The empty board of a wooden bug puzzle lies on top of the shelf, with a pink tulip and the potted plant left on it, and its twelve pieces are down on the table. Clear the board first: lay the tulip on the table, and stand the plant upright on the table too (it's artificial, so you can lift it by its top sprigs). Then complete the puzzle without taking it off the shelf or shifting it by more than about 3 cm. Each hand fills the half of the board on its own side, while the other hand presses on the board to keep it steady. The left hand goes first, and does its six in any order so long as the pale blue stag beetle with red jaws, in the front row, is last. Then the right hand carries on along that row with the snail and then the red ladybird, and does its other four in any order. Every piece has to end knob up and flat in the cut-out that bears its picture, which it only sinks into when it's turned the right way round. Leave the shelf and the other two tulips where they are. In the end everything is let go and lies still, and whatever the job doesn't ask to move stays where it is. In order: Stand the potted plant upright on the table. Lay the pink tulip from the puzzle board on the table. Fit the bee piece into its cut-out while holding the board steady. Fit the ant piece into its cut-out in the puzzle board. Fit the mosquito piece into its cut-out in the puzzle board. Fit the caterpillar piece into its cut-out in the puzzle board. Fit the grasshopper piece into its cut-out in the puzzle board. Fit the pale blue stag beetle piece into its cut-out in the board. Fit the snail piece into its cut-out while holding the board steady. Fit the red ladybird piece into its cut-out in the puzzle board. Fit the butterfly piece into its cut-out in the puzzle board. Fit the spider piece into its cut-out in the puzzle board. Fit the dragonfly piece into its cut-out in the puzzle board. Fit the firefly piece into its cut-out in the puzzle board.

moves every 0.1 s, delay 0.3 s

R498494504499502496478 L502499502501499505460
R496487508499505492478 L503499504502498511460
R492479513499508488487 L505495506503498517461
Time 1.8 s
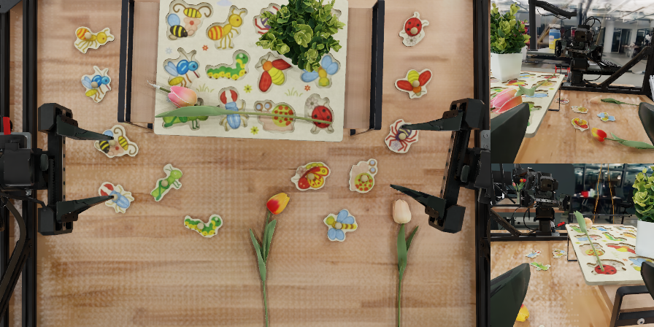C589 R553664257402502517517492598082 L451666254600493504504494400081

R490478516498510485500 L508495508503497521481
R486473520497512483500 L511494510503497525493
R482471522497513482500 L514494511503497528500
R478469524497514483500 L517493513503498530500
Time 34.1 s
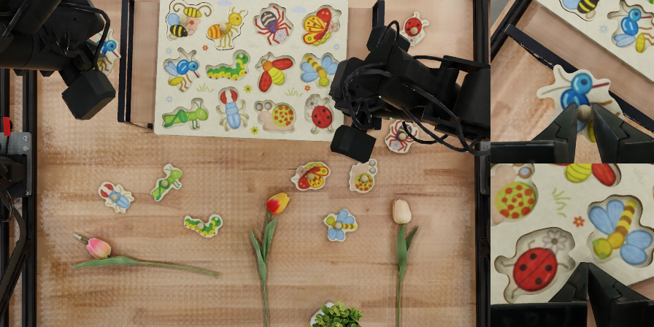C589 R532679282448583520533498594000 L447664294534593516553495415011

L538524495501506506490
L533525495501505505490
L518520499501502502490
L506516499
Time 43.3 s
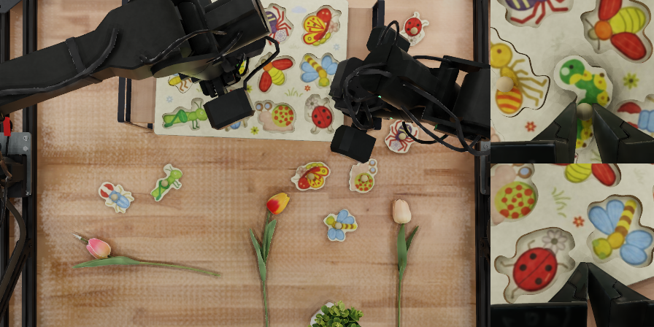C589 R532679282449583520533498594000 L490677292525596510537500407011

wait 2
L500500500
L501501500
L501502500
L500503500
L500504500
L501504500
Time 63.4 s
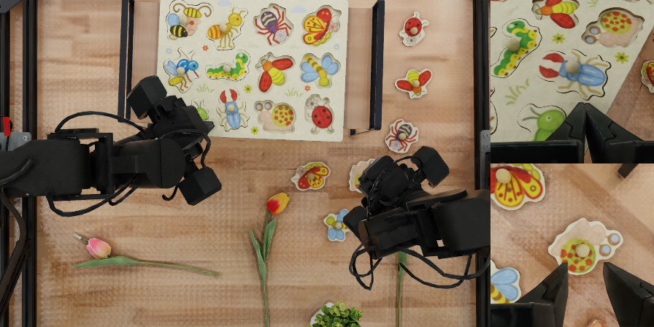C589 R555708246480595524574498567026 L485678270561570536551499414000

R498515504 L498506500
R499511503 L499505500
R500505501500500499481 L498505500
R500502500500500499481 L498504500
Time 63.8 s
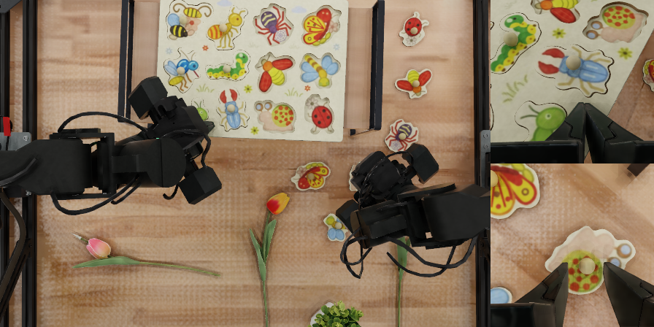C589 R554715248479595524575500566026 L485680270562570536551499414000

R501501500500500500489 L498504500
L498504500
L499503500
L499503500
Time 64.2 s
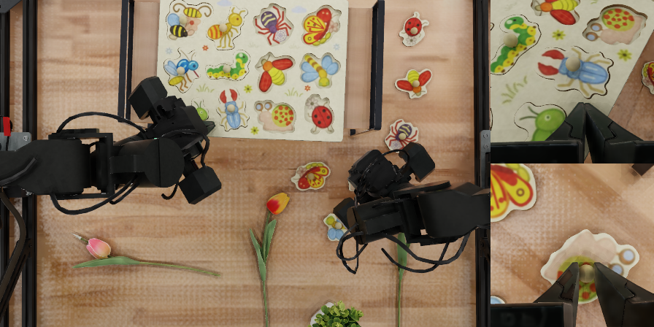C589 R553717248479595524575499566011 L485680270563569536551499414000

R501495501 L498504499
R500489500 L498504500
R492473495501491499490 L499503500
R485461491502483498490 L498504500
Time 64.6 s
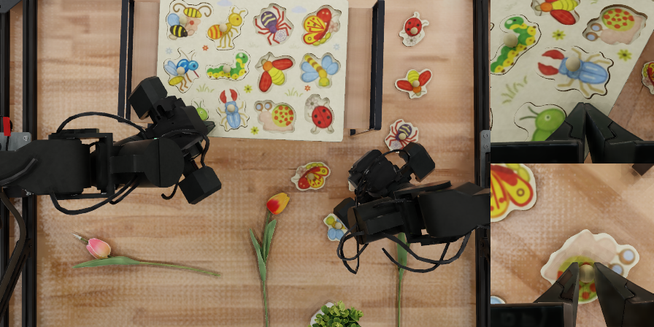C589 R553716248479595524575500566011 L485680270563569536551499414000

R476448489503473497490 L499503500
R472443491504467495490 L499504499
R467440497504461494490 L499503500
R466441504503458493490 L499503499
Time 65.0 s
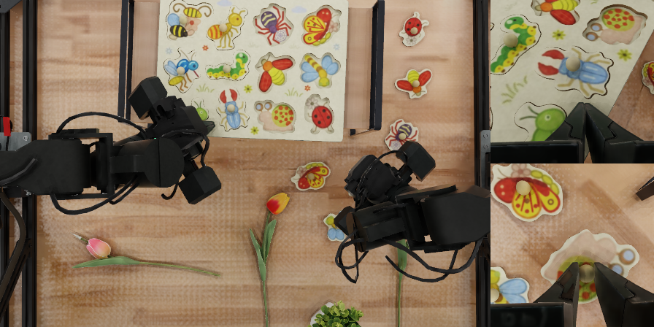C589 R549705246478595523564496577011 L485680270563569536551499414000

R464449514502456494490 L499503499
R463455521501455494490 L499504500
R463467530499456496490 L498503501
R463476536497458499490 L499503500
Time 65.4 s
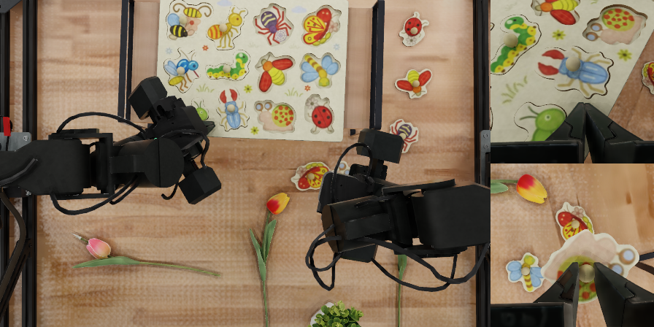C589 R536682246476596513514490599011 L485680270563569536551499414000

R467489540496463502490 L499504499
R470496542495468504490 L499503500
R476506538494475505490 L499503500
R482511534494481505490 L499503500
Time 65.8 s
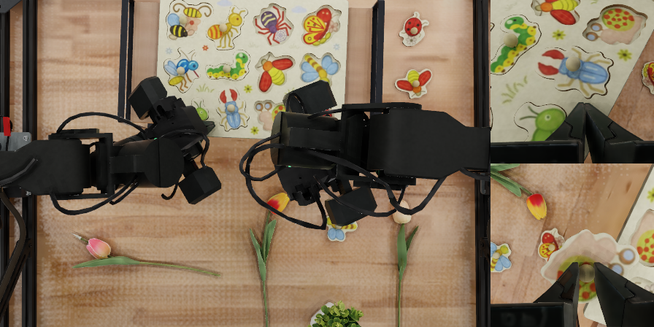C589 R521670258477597496456494589011 L485680270563569536551499414000

R490514518497490503490 L499503499
R496514505499497502490 L499503499
R499509499 L499502500
R499502499 L499503500
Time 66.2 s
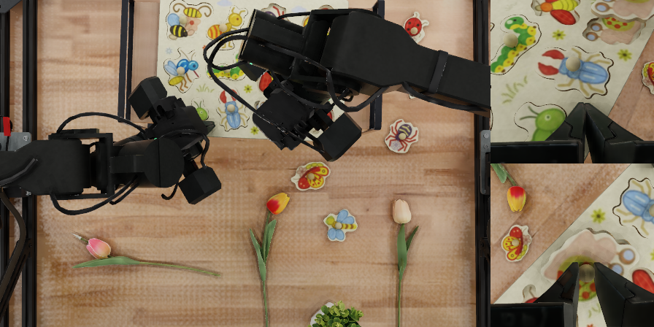C589 R512673272476595480430497571011 L485680270563569536551499414000

R499499500 L499503500
L499503500
L499503500
L499503500
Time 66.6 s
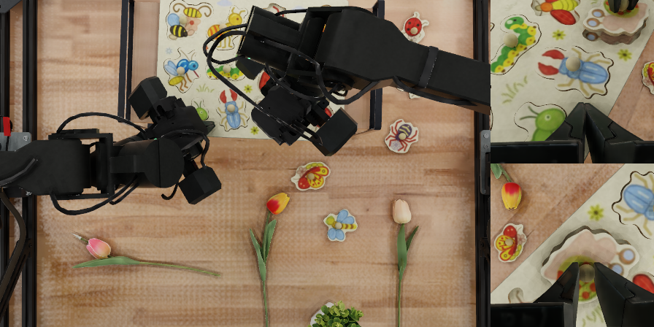C589 R512676273475594479429497571011 L485680270563569536551499414000

L499502500
L499503500
L499503500
L499503500
L499503500
L498503500
L499503500
L499503500
L499503500
L499503500
R499502499 L499502500
R498502498499500499490 L499501500
R498504498
R499505499
R500505500
R500505500
R500506500
R500505500 L500502500
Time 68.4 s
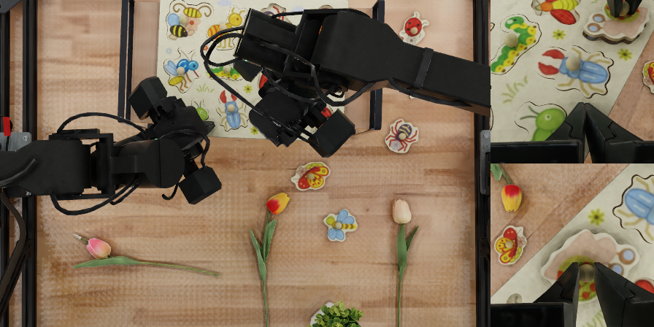C589 R511677272475594478429498570011 L485680270562569536551499414000

R500503500
R501502500
hold
L499502500
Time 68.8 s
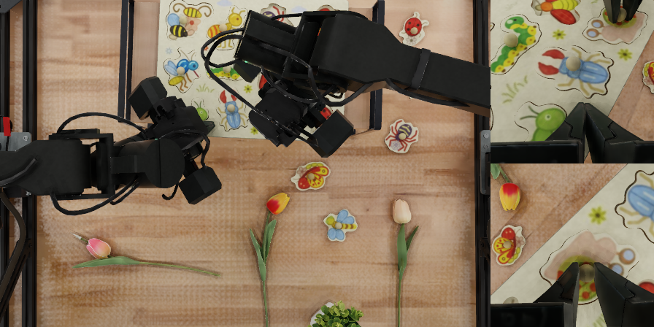C589 R511679272475594478429498570011 L485680270562569536551499414000

L499502500
hold
R500500500500500500516
R500500500500500500516
R500495499500500500513
R500490500 L499502500
R511485508501499500500
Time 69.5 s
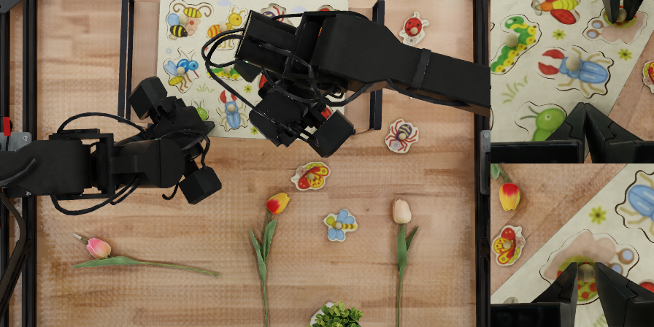C589 R511679272475594478429498571018 L485680270562569536551499414000

R522481515502497500500
R536479524504496499500
R544478528505495499500
R551481533505495500500
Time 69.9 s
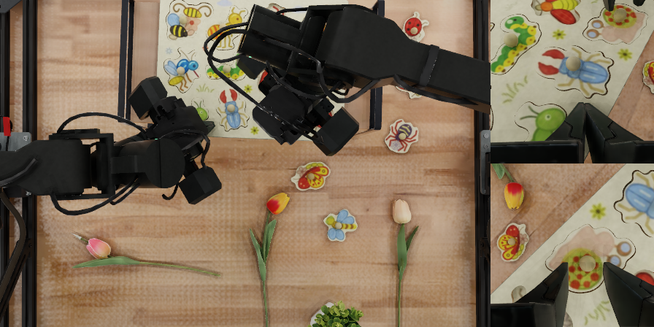C589 R514675274476595478429498570025 L485680270562569536551499414000

R555484535506494500500
R557491537506493499500
R558498538506493497500
R556508537505492496500
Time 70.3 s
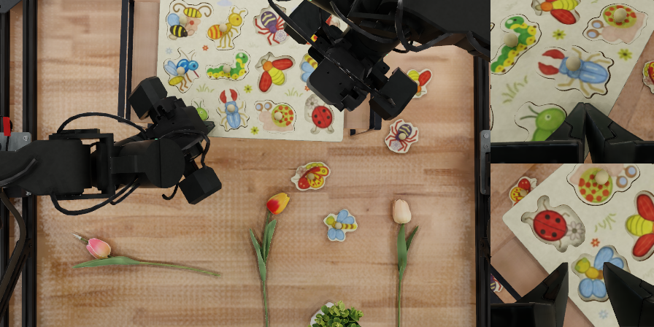C589 R532667286477596482424494565025 L485680270562569536551499414000

R554515537504492496500
R549525534501490496500
R544531532500489496500
R537539529498488497500
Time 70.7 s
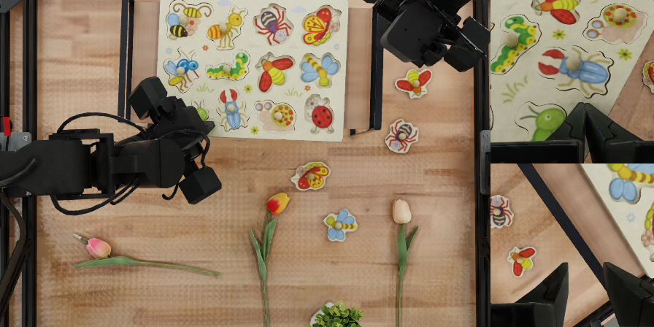C589 R554667301482597487417492556025 L485680270562569536551499414000

R532545527497487497500
R524549523497487499500
R519549520497488500500 L500502499
R512545515498490501500
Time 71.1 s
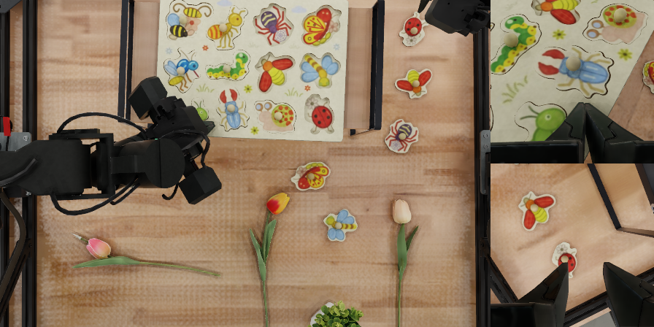C589 R571681314488598483409497542025 L485680270562569536551499414000

R508541511498491501500
R503530504499495500500
R500520499
R499509498
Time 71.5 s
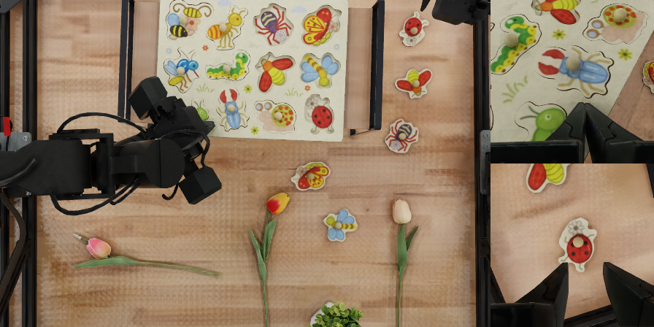C589 R578700321491597478404497528025 L485680270562569536551499414000

R499503500
hold
hold
hold
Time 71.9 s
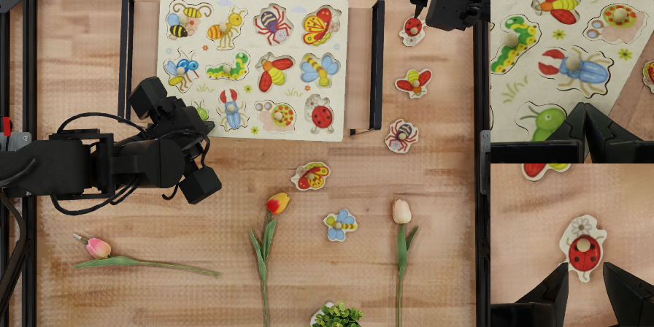C589 R579707321492597477403498525025 L485680270562569536551499414000

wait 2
R499509497500502501500
R498518493500503501500
R497521491
R497519493
R499515495
R499511497
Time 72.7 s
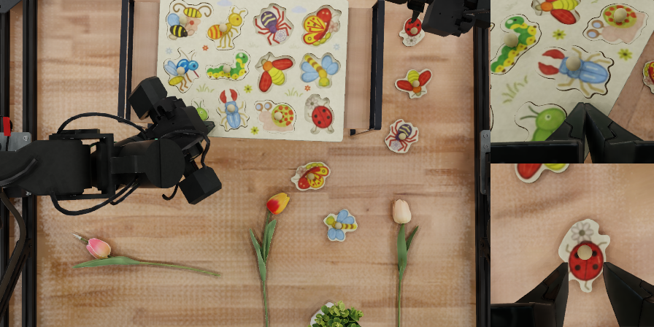C589 R578711319491597477404497527025 L485680270562569536551499414000

R500505498500500500481
R500502499500500500481
R500501498500500500489
hold
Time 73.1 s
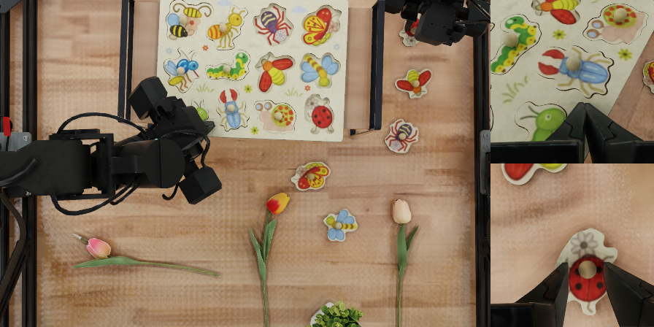C589 R578716318490597477404497527022 L485680270562569536551499414000

hold
hold
R500495499
R500490499
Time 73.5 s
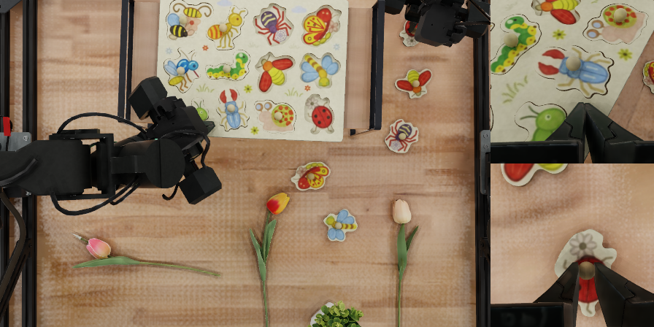C589 R577717317490597478404496527011 L485680270562569536551499414000

R500475496501509496490
R499462493501518493490
R498452487503529490490
R496446484506534489490
R493442480509541490490
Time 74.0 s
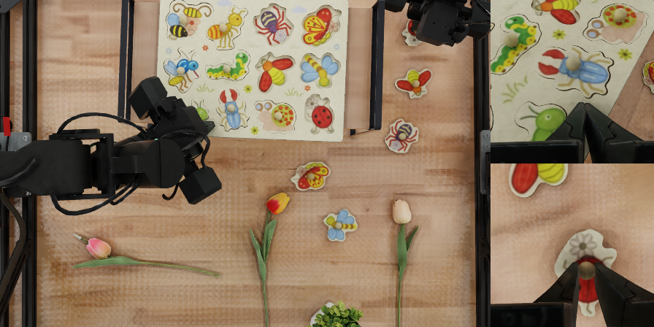C589 R577710316492597478406500534011 L485680270562569536551499414000

R490439478512544492490 L499502501
R483442475513546497490
R478445474514547501490
R471455472512548505490
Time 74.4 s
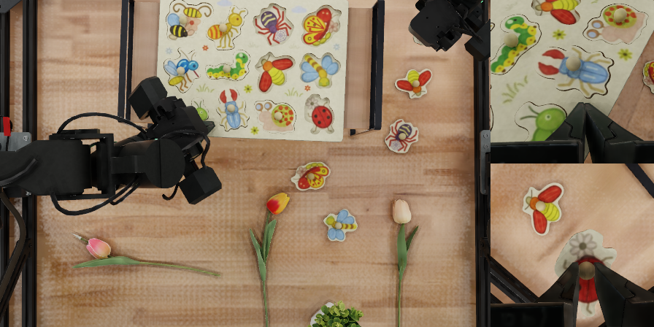C589 R575689309499599490434507575011 L485680270562569536551499414000

R466461472511547508490
R460473471507546510490
R456481470505545512490 L499502500
R452494469502542513490
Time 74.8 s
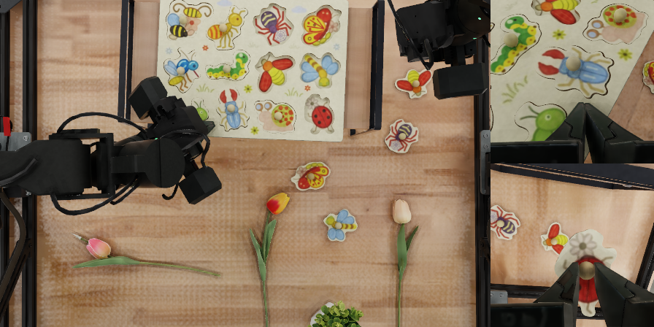C589 R565669298498600508494492599011 L485680270562569536551499414000

R449503469501540513490
R450512472500536511490
R452518474499533510490
R460522480499527508490
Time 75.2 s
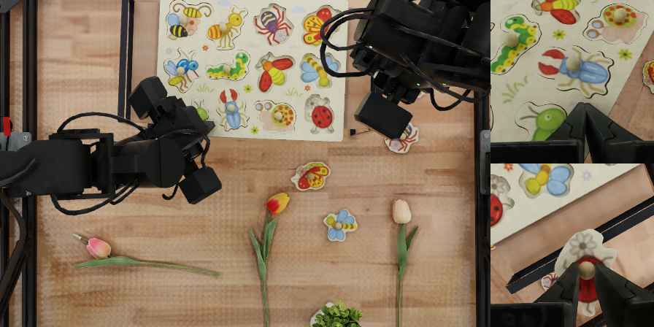C589 R547664286492598518554489583011 L485680270562569536551499414000

R467523483499522507490
R483519492500511504490
R494515498500504502490
R500508501
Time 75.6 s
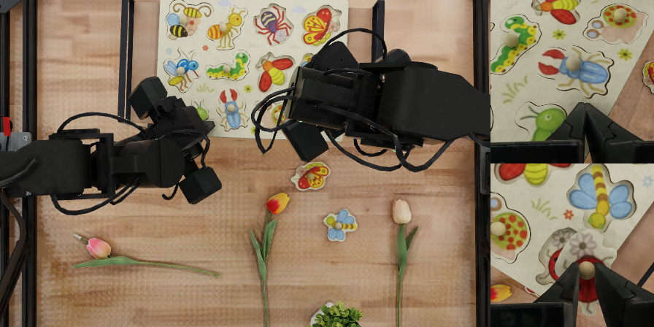C589 R530672276490597522585497553011 L485680270562569536551499414000

hold
hold
hold
hold
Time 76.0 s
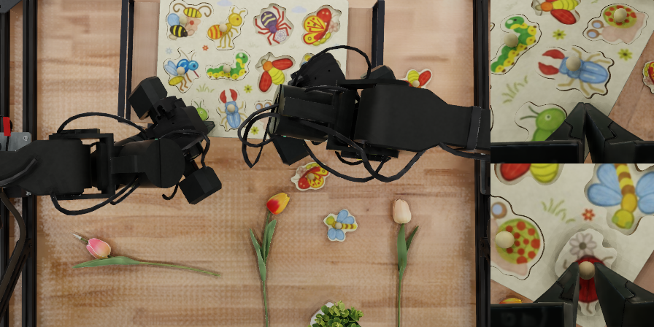C589 R527677275489597522588499548011 L485680270562569536551499414000

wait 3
R501500499
hold
R501501500
hold
R500503500
R500504500
R500505500
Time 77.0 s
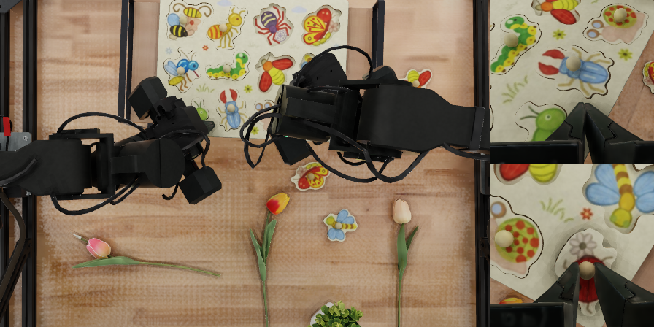C589 R527677275489597522588499548011 L485680270562569536551499414000

R500504499
R500502499
R501502499
R501503499
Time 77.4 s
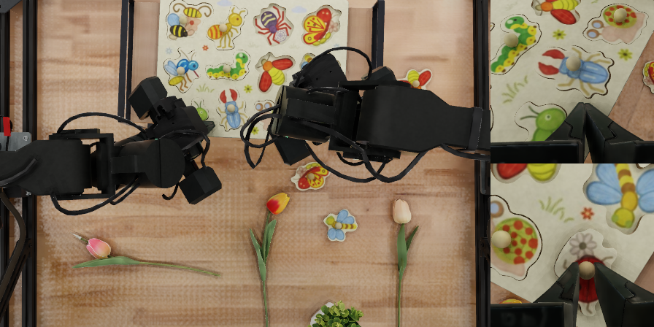C589 R527678275489597523588499548011 L485680270562569536551499414000

R500503499
R501502499
R501502500
hold
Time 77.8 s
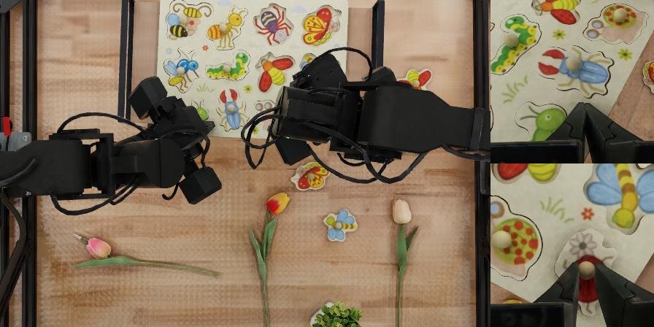C589 R527678275488597523588500547011 L485680270562569536551499414000

R500502499
R501498499
R501495499
R500495499
R499496499
R499499500
R499502500
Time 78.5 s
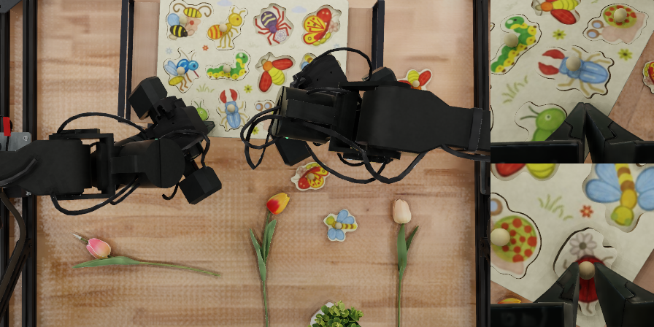C589 R527678275489597522588499548011 L485680270562569536551499414000

R500503501
R499503500
hold
hold
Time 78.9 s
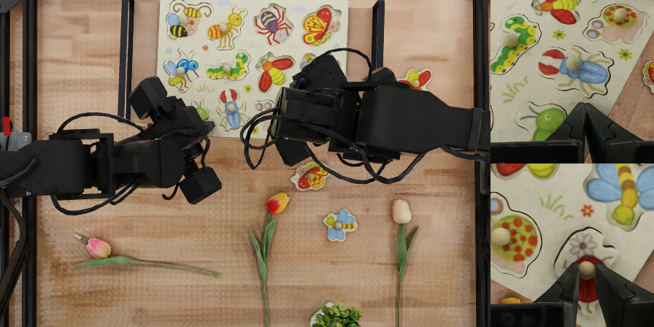C589 R527678274489597522588499548011 L485680270562569536551499414000

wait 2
R500499500500500500516
R501500500500500500516
R500494500500500500513
R500491499
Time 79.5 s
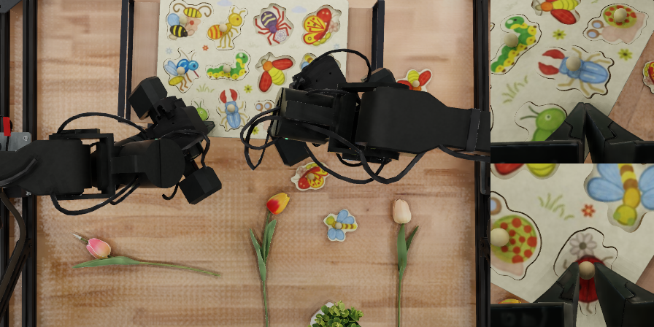C589 R527679274489597522588499548012 L485680270562569536551499414000

R501487495502487497500
R502487489503475494500
R502488482504461491500
R501490479505456490500
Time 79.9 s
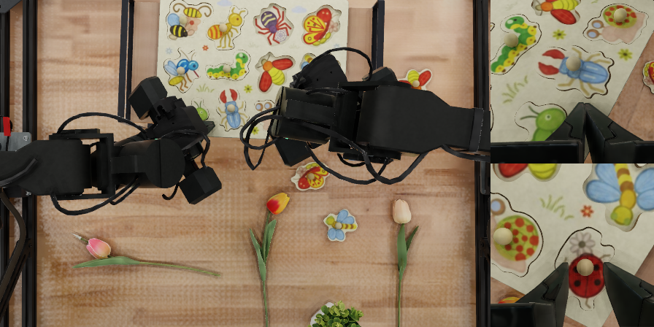C589 R527677274489597522587498549025 L485680270562569536551499414000

R500494476504452490500
R499497473503451490500
R498503473501451489500
R497507474501452489500
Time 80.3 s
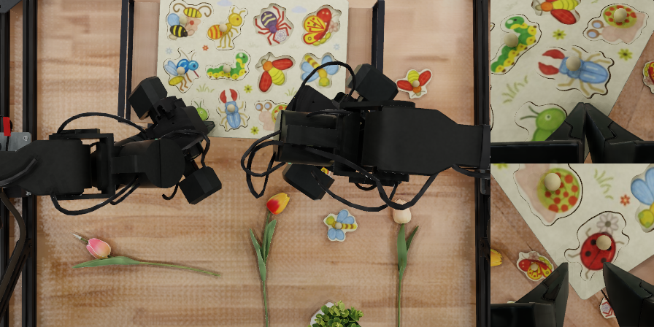C589 R528673267489597521549486586025 L485680270562569536551499414000

R497513477500452489500
R497516479499451489500
R497522482498451489500
R497525485498451489500
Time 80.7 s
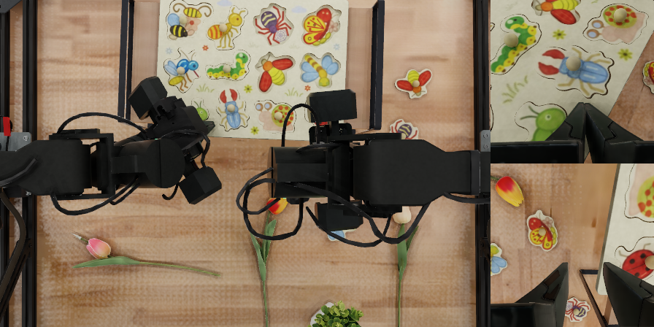C589 R527675256491598515481483597025 L485680270562569536551499414000

R498530489497451490500
R499532492496452490500
R499532497495457491500
R500532500494463492500
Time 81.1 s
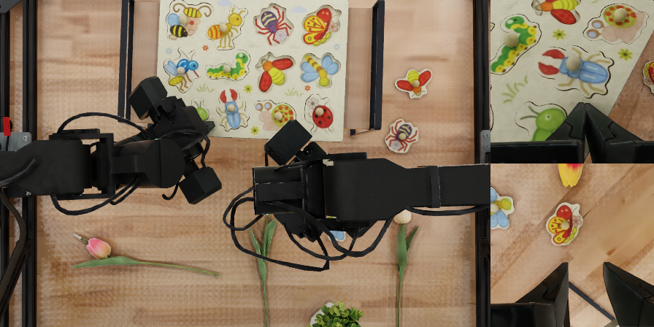C589 R526684249498600507422494563025 L485680270562569536551499414000

R501531503493474494500
R501529505493481496500
R501523503496491498500
R502519500499497499500
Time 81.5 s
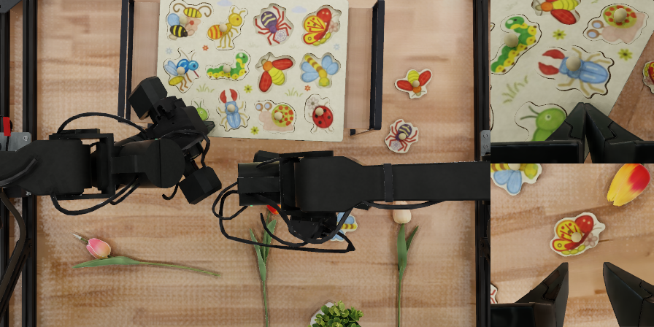C589 R527697248508600500401508511025 L485680270562569536551499414000

R501510499
R500503500
hold
hold
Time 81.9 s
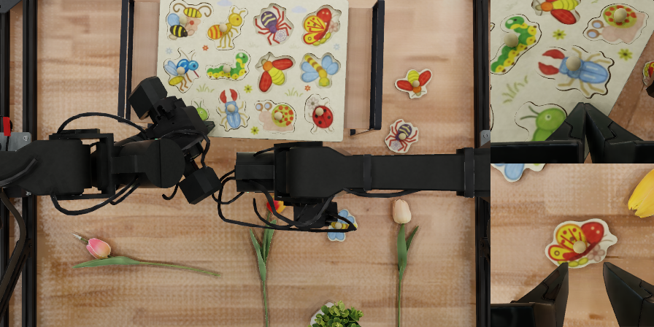C589 R527706249511599496401511499025 L485680270562569536551499414000

hold
R502509500
R505519499
R506523500
R504520500
R503515500
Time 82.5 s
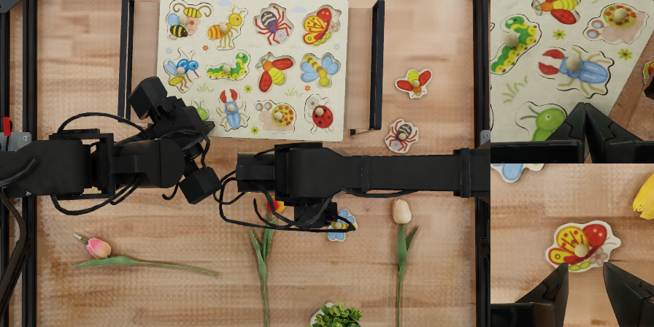C589 R528708249511599496401511500025 L485680270562569536551499414000

R502511500
R501506500500499500481
R500502500500499500481
R501501500500500500489
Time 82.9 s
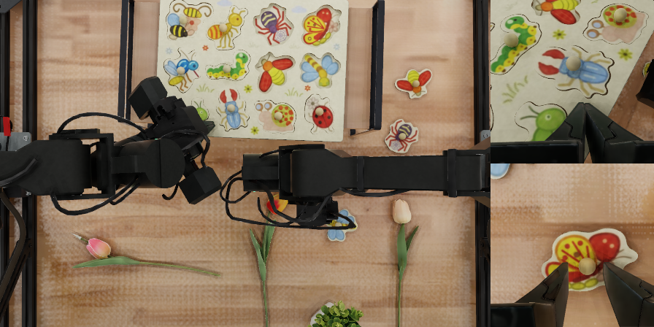C589 R530716249511599496401511499025 L485680270562569536551499414000

hold
hold
hold
R501495500
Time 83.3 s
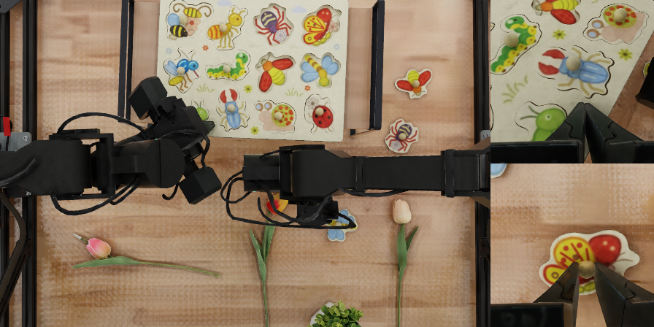C589 R530716249511599496401511499011 L485680270562569536551499414000

R501489500
R497474493503504502490
R495463486506508504490
R494453484506520507490
R494447488506528508490
R494443498504539510490
R495443506502546510490
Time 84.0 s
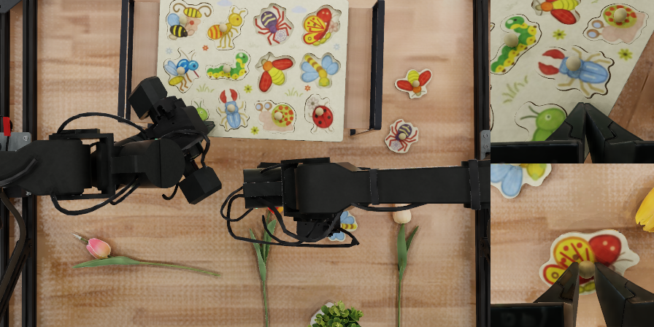C589 R529706245508600501401508507011 L485680270562569536551499414000

R496448520499550509490
R497452530498549509490
R498461542497549507490
R499467550496549506490
